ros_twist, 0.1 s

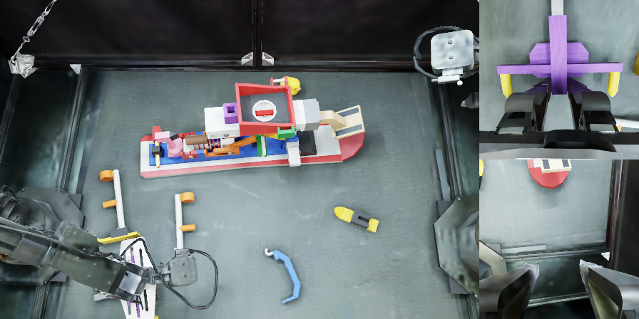R 207 -332 286, 19 9 -98, 98 -2 19, 39. L -94 210 22, 0 -4 -100, 97 23 -1, 17. Camera -127 -7 849, 35 5 -94, 3 -100 -4

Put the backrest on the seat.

right_twist: {linear: {x: 0.000, y: 0.000, z: 0.000}, angular: {x: 0.00, y: 0.00, z: 0.00}}
right_gripper: {position: 0.039}
left_twist: {linear: {x: 0.000, y: -0.001, z: 0.061}, angular: {x: 0.00, y: 0.00, z: 0.00}}
left_gripper: {position: 0.000}
